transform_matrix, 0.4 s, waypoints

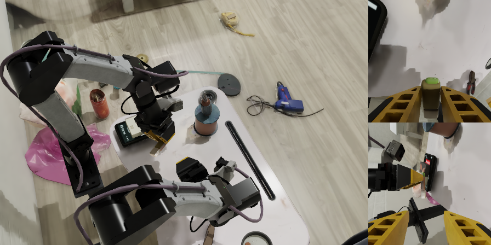R 249 -5 404, -5 88 -47, 17 -46 -87, 43. L 235 133 359, 16 -40 -90, 55 -73 42, 22. Camera 73 -411 1346, 20 49 -85, 92 -38 0
right matrix: 0.983 0.174 -0.052 0.249 0.127 -0.456 0.881 -0.005 0.130 -0.873 -0.470 0.404; gripper: 0.043
left matrix: 0.822 0.547 0.159 0.235 0.560 -0.727 -0.397 0.133 -0.102 0.416 -0.904 0.359; gripper: 0.022

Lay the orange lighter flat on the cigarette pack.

right matrix: 0.960 0.279 -0.030 0.248 0.149 -0.417 0.896 -0.054 0.237 -0.865 -0.442 0.416; gripper: 0.044
left matrix: 0.961 0.262 0.090 0.240 0.274 -0.943 -0.189 0.191 0.035 0.206 -0.978 0.360; gripper: 0.000
